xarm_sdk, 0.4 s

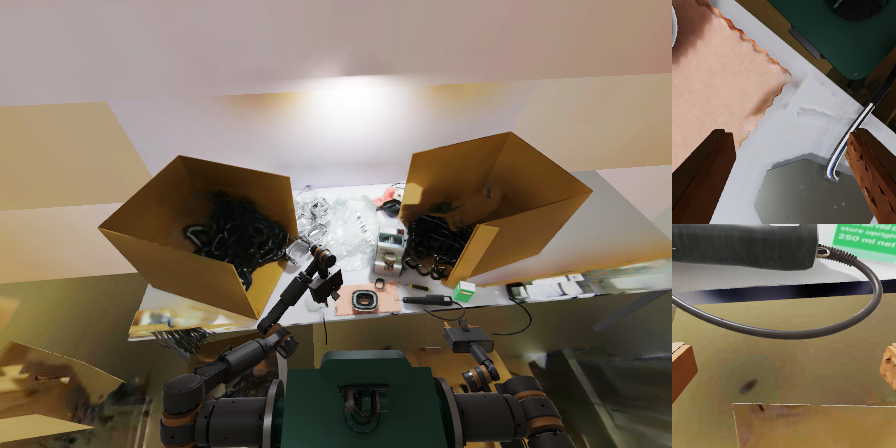R 360 -431 50, 79 0 -61, 0 -100 0, 72. L 460 69 81, -23 -16 -96, -69 73 4, 42. Camera -108 50 1204, 66 -1 -75, -2 -100 -1
right.set_servo_cartesian([360.3, -430.7, 50.4, -180.0, -52.1, -0.2])
right.set_gripper_position(850)
left.set_servo_cartesian([459.6, 69.0, 80.9, 177.5, -16.0, -136.0])
left.set_gripper_position(500)

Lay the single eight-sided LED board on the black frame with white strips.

right.set_servo_cartesian([360.3, -431.0, 50.6, -180.0, -52.1, -0.2])
left.set_servo_cartesian([462.8, 116.8, 80.6, 180.3, -20.1, -149.4])
left.set_gripper_position(493)
